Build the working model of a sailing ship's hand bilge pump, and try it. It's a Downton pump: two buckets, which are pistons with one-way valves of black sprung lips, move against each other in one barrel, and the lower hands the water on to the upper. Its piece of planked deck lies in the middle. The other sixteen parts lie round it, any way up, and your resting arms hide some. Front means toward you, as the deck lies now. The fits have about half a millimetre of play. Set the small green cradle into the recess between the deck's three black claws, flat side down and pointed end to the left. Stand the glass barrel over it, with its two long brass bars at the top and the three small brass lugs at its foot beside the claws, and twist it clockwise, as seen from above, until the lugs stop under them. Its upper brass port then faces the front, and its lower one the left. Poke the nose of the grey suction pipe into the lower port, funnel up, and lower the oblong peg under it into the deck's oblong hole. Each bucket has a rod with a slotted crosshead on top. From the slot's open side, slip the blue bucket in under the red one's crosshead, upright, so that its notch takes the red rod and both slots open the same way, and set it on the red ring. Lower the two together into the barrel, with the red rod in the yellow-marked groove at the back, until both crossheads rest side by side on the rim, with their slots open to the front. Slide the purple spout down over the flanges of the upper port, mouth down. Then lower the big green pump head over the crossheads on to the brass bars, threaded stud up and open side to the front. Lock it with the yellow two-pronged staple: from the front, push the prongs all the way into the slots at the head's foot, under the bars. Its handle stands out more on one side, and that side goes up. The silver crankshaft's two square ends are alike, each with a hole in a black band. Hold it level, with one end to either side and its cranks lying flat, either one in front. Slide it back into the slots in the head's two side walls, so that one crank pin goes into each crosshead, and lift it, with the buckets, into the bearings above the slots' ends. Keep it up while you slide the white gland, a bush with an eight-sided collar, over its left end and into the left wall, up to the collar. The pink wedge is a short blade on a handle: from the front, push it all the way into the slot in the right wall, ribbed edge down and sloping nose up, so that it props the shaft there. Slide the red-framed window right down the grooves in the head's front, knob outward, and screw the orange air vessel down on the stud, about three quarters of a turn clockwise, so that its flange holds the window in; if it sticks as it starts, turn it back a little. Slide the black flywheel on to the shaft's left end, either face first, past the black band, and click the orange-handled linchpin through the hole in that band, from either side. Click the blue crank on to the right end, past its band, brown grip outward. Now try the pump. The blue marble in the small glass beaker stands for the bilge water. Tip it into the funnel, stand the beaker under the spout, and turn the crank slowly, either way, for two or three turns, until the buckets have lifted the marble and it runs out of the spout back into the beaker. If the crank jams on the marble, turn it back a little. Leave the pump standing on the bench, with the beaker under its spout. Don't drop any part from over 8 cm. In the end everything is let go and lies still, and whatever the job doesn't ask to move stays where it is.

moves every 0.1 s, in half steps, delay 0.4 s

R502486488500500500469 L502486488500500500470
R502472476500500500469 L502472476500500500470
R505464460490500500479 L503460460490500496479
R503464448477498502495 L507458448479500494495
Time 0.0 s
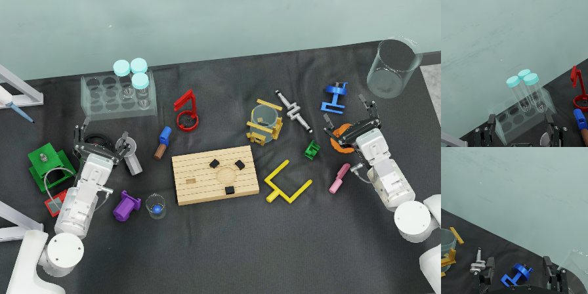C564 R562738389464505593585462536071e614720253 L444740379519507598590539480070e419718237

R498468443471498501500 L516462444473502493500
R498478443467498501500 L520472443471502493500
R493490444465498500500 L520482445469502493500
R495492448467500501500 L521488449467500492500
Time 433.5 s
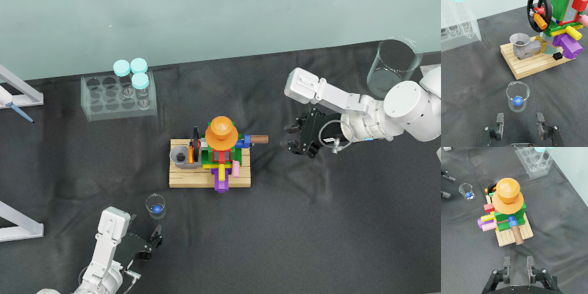C564 R532724364439574526533494594024e624673286 L464761337534551579592500461047e399694227

R545516465498536502500
R545518463499536504500
R548518466499538504500
R546518465499534504500
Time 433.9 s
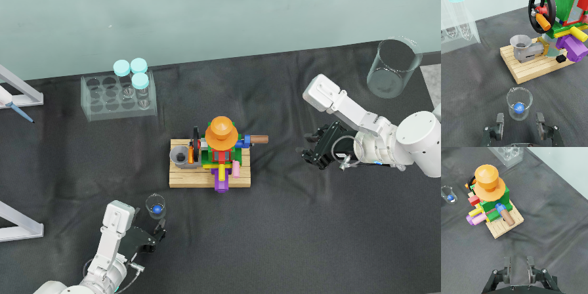C564 R540726360449575542559495581024e631676277 L465763340534550580592500460047e400697229

R540514470501528504500
R533512475501522504500
R523510482500514502500
R521508485500510502500
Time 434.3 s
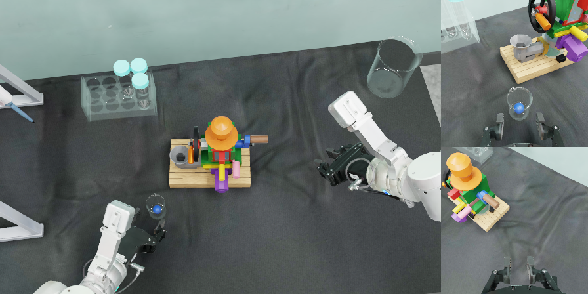C564 R549728354459573555578497562024e637677267 L465763340534550579592500460047e400697229

R518504489502508502500
R518504491500508500500
R516502491500508500500
R514500492502506502500
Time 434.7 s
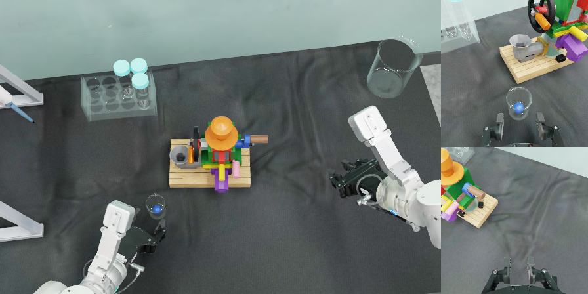C564 R554729350464572560585499553024e640676261 L465763340535550579592500460047e400697229

R515502492500506502500
R514504492500506500500
R509502495
R503502496
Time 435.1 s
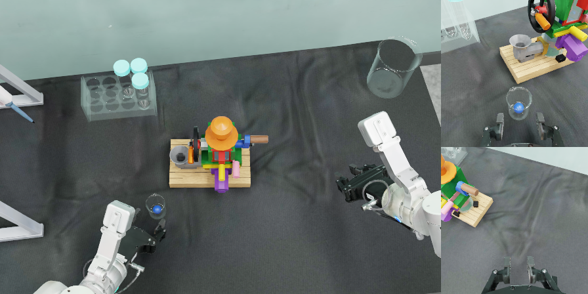C564 R557729348466571562587499549024e642675259 L465763340535550579592500460047e400697229

hold
hold
hold
L504508513
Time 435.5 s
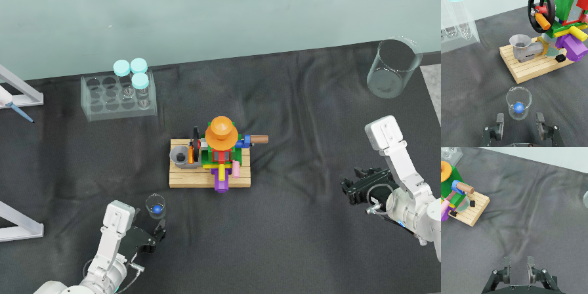C564 R559729348468571563589499546024e642674257 L465763340535550579592500460047e401698229

L508514522
L506508521
L505506517
L505508517
L507508517
L504502513
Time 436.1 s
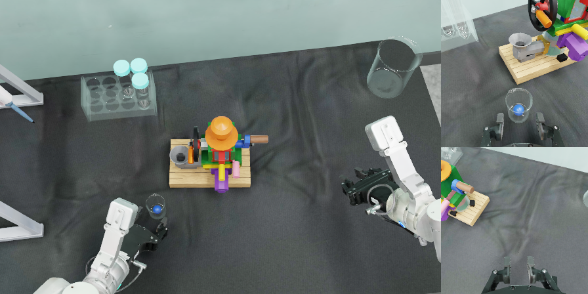C564 R559730347468571563589499546024e642674257 L466765342535550579592500460047e402700231

L502502513
L504504513
L506506515
L504504515
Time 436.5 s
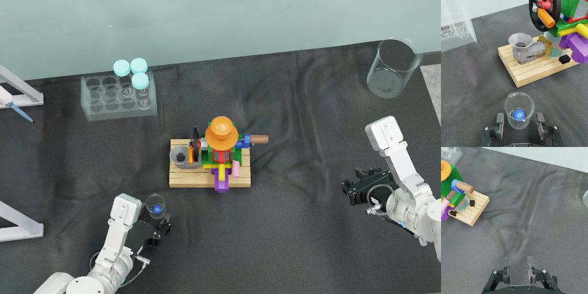C564 R559730347468571563589499546024e642674257 L467767345535550579592500460047e403702232

L502502511
L501500506
hold
hold
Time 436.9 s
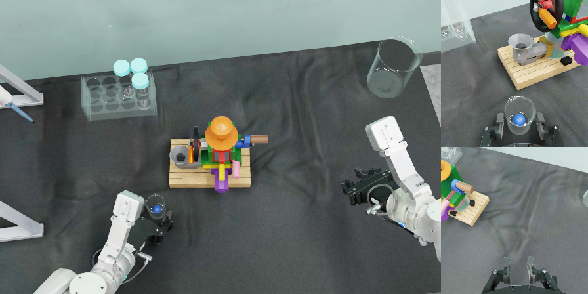C564 R559730347468571563589499546024e642674257 L468768347535550579592500460047e404703233

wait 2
L500498502500500498460
L500498500500500498460
L498498500502500498464
L498500500502500500465
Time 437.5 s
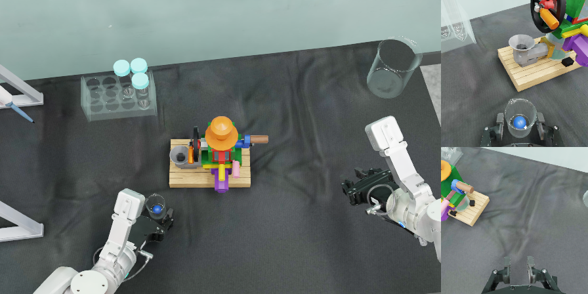C564 R559730347468571563589499546024e642674257 L468768347535550579592500460047e405704234

L498502500500500500465
hold
hold
L500488500
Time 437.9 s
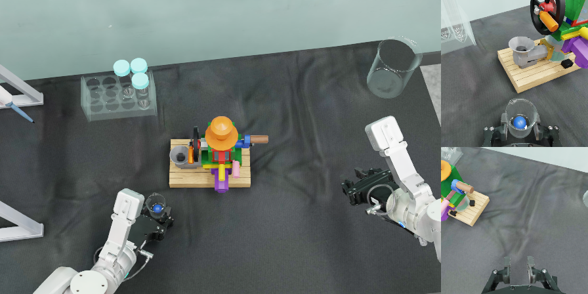C564 R559730347468571563589499546024e642674257 L468768348535549580592500460036e405704234

L500474500
L500466500
L500466502
L499478504
L501488504
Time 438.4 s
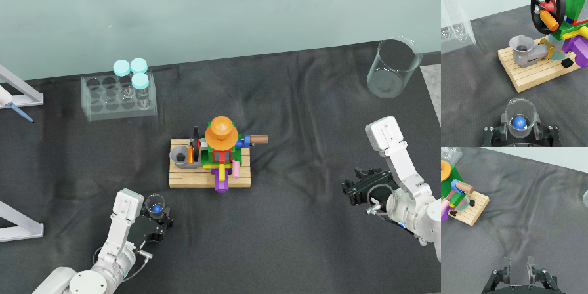C564 R559730347468571563589499546024e642674257 L468766347535550579592499460036e404703234

L502496502
L502496502
L502496502
L502496502
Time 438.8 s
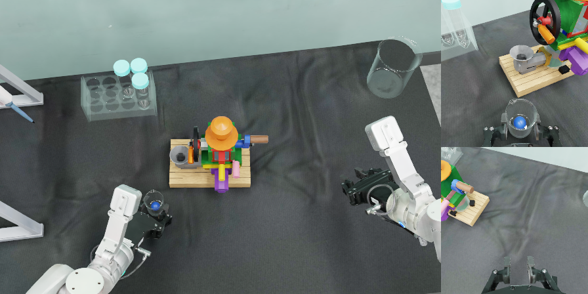C564 R559730347468571563589499546024e642674257 L468762347535550579592499460036e403702233

L502496500
hold
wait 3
L497480508502504511490
L496460513507508519490
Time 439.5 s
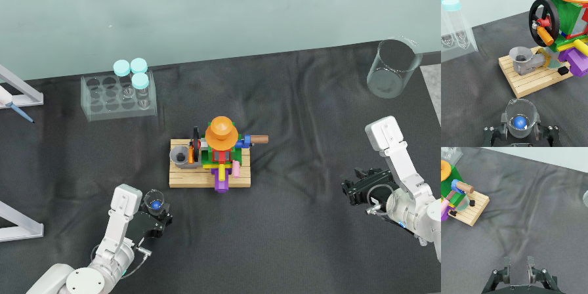C564 R559730347468571563589499546024e642674257 L468762347535549580592499460036e403701234

L497456530513512529490
L495472540515514533490
L496484548515514533490
L493494552513514533490
L493500552513514533490
L493500554512514535490
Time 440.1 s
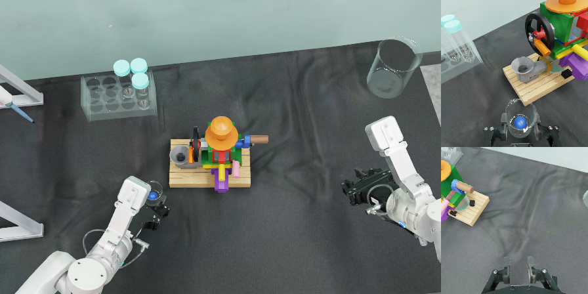C564 R559730347468571563589499546024e642674257 L467755352532550581586520454036e403699237

L495504554512514535490
L497502554513514533490
L498504550513514533490
L498504550512514535490
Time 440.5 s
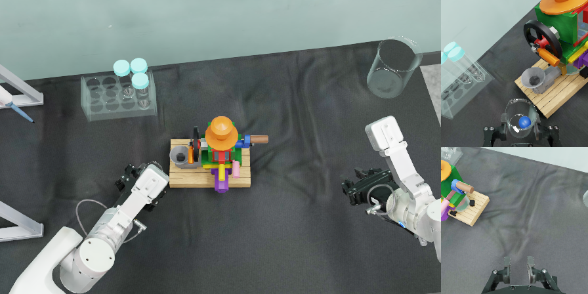C564 R559730347468571563589499546024e642674257 L465754363527549582573545449036e405700245

L502502547512516535490e514486547
L505498543513516533490e515484545
L510488534514514535490
L518482525512514535490
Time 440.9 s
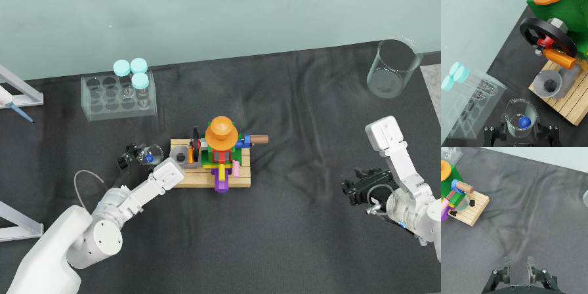C564 R559730347468571563589499546024e642674257 L463755373524548585554566448036e408699253

L528474505508510522490
L530466489504506511490
L522478488501504504490
L509492495
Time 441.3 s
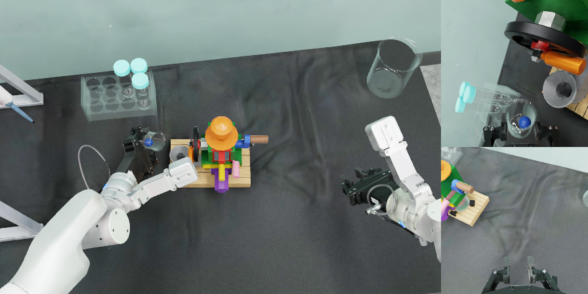C564 R559730347468571563589499546024e642674257 L465752380521545587531581451036e410697259

L498504498
L500504498
L500504498
hold
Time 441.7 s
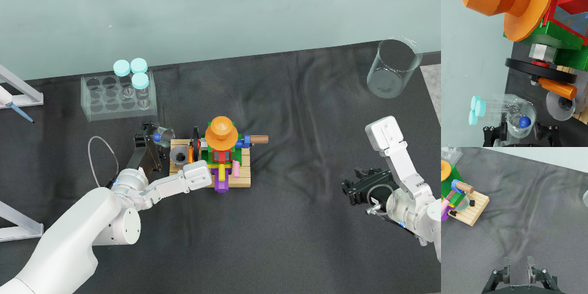C564 R559730347468571563589499546024e642674257 L469747379521544587526584452036e410695261

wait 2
L502500498508500514490
L503498496516500525490
L514500492518502525490
L513502494520502526490
L514504492520502528490
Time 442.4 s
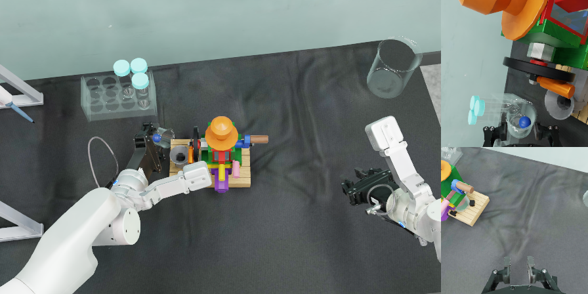C564 R559730347468571563589499546024e642674257 L467748379519543588522586454036e410695261

L514508490518500527490
L512506492516500527490
L512506492516500525490
L509504495513500518490
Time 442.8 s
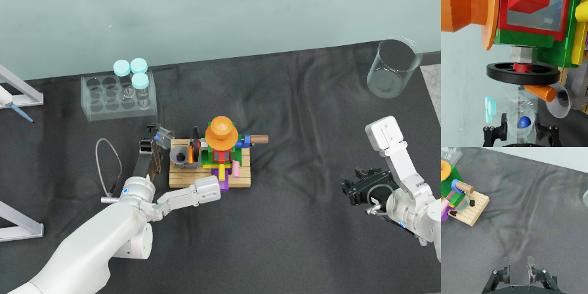C564 R559730347468571563589499546024e642674257 L469747379512532594503594467036e412697263

L507504497508500512490
L502502498507500509490
L502500498507500509490
L505500497505500509490
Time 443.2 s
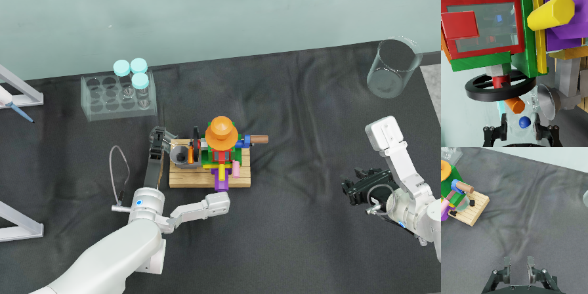C564 R559730347468571563589499546024e642674257 L471747377507523597487597478036e414699264

L505500497507500509490
L504498499507500509490
L502500498507500509490
L502498498506500511490
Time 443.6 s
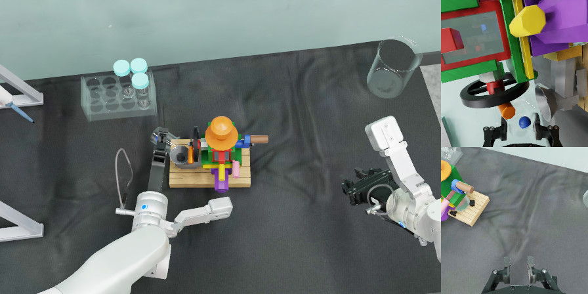C564 R559730347468571563589499546024e642674257 L471747377505519598480596482036e415699265

L504498501506500511490
L506498501507500509490
L504498499507500509490
L502498498507500509490
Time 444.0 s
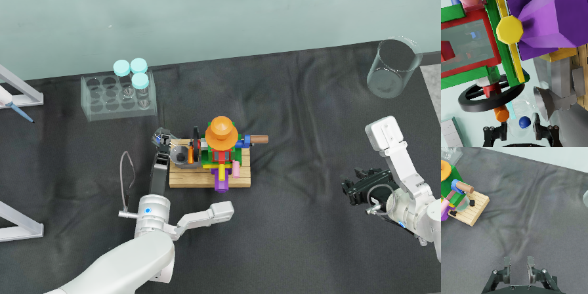C564 R559730347468571563589499546024e642674257 L472746377504514599473595487036e417700266

L504498499507500509490
L504498501505500505490
hold
hold
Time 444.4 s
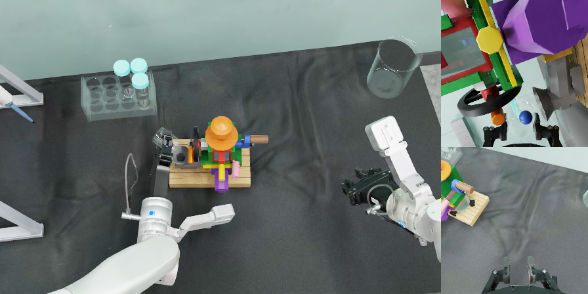C564 R559730347468571563589499546024e642674257 L472746376503510599466594491036e418700267

hold
hold
hold
hold
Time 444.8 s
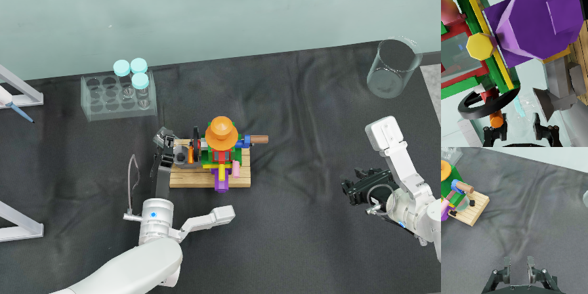C564 R559730347468571563589499546024e642674257 L473745376503508600464593493036e418701267

hold
hold
L486486510
L473472518498500498490
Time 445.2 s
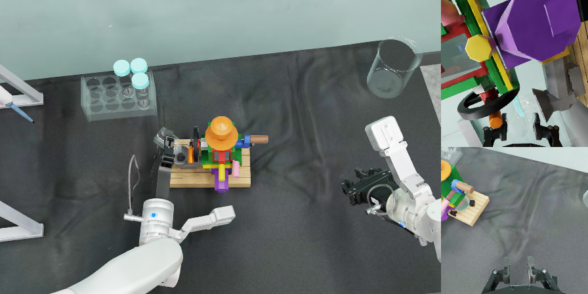C564 R559730347468571563589499546024e642674257 L473745376503508600464593493036e418700267

L467456517495494483490
L476448508493492468490
L495452493492492462490
L503462482492490462490
L515472472490490464490
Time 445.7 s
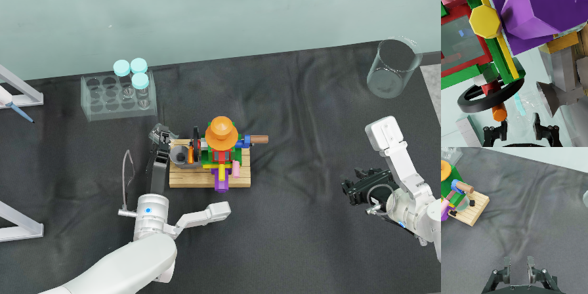C564 R559730347468571563589499546024e642674257 L468742378502510599469595491036e416699266

L518476468490490464490
L522482463490490462490
L525486462492490462490
L531494459490492462490
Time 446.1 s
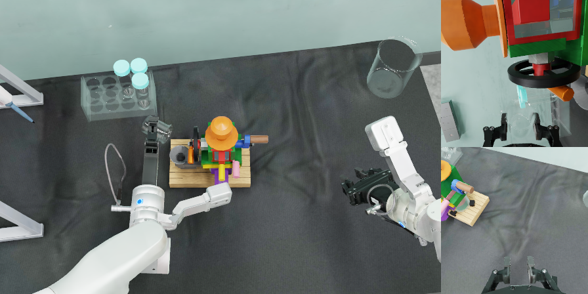C564 R559730347468571563589499546024e642674257 L469734376498516599496599483036e413699263

L533500459490492462490
L534504457490490462490
L534508455490490462490
L536514455490492462490
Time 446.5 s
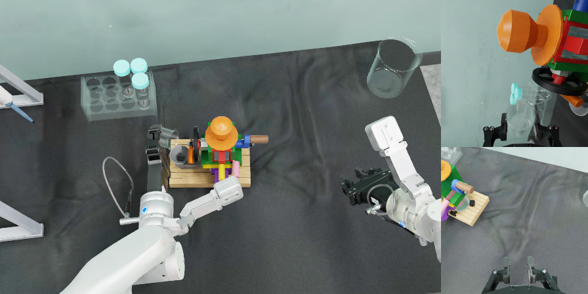C564 R559730347468571563589499546024e642674257 L473731369496524597523595477036e414704258

L536518455490492462490
L538524456488490461490
L540526456489490460490
L538532456491490460490
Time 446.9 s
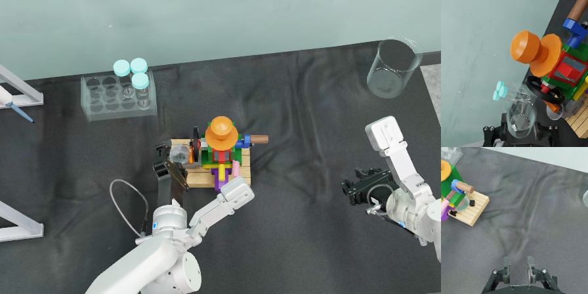C564 R559730347468571563589499546024e642674257 L479733360497531595549583474036e419713252

L538534458490490462490
L537542460488490461490e534530453
L537542462491492460490e530524454
L534546465490492462490
